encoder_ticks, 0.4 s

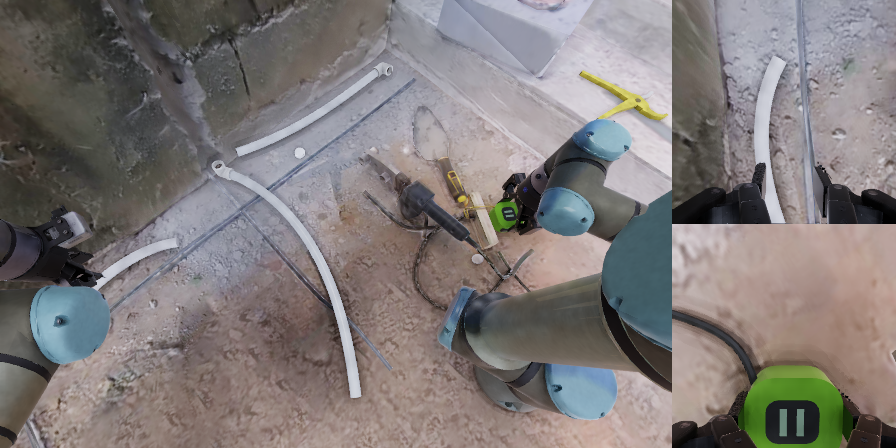R joints 40 -93 142 -140 -90 -127, 319 -525 28, 0 0 -100, -97 22 0, 71. L joints 74 -99 123 -123 -83 -123, 455 394 167, 16 7 -98, -93 -31 -18, 41. Camera 153 -3 752, 37 -13 -92, -33 -94 0
2498,995,3658,459,1026,606,71,2890,925,3453,647,1100,647,41

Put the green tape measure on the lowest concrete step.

2444,921,3583,609,1026,552,31,2890,925,3453,647,1100,647,41
